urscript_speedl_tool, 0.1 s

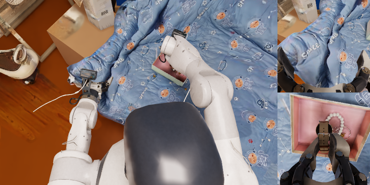R 185 1134 607, 14 94 32, 91 0 -41, 17. L -185 1044 472, 17 28 94, 98 0 -17, 126. Camera 1239, 0 94 34, 100 0 0

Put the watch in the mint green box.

speedl(in_tool([-0.025, -0.052, 0.044, 0.12, 0.00, -0.28]), a=5) # right
rq_move(250) # right
speedl(in_tool([0.000, 0.000, 0.000, 0.00, 0.00, 0.00]), a=5) # left
rq_move(0) # left
